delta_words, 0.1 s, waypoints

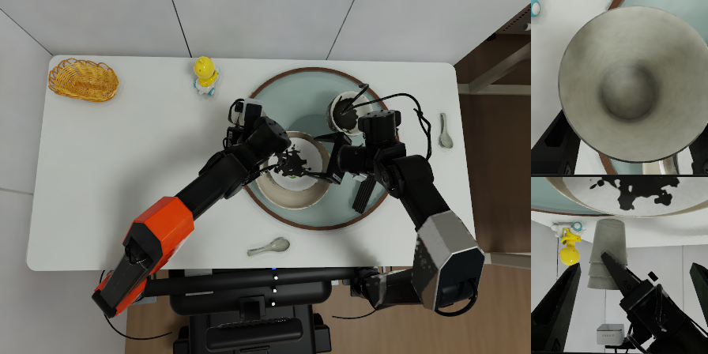R 147 707 177, -70 68 22, -30 0 -95, 81. L 4 735 245, 7 73 68, 99 2 -12, 64. Camera 853, 5 98 17, 100 -5 0

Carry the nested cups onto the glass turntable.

R left 1 ccw 1 open 1 L right 12 up 1 away 22 tipaway 1 tipright 1 close 41
